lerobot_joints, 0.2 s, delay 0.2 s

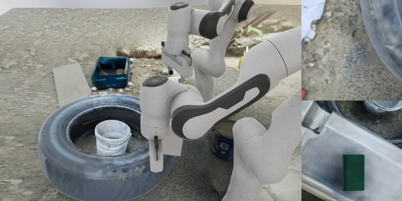R joints 22 -26 29 -127 13 103 69, 233 19 452, -1 0 -100, 38 -93 -1, 76. L joints 0 -37 0 -158 1 120 45, 336 352 318, -1 2 -100, 0 -100 -2, 78. Camera 371 926 897, -3 -85 -53, -100 4 0
{"right_j1.pos": 22.3, "right_j2.pos": -25.8, "right_j3.pos": 29.3, "right_j4.pos": -126.5, "right_j5.pos": 13.1, "right_j6.pos": 102.8, "right_j7.pos": 69.0, "right_grip.pos": 98, "left_j1.pos": -0.1, "left_j2.pos": -37.2, "left_j3.pos": -0.2, "left_j4.pos": -157.5, "left_j5.pos": 1.1, "left_j6.pos": 120.1, "left_j7.pos": 44.6, "left_grip.pos": 100}

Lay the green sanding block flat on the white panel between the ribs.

{"done": true}
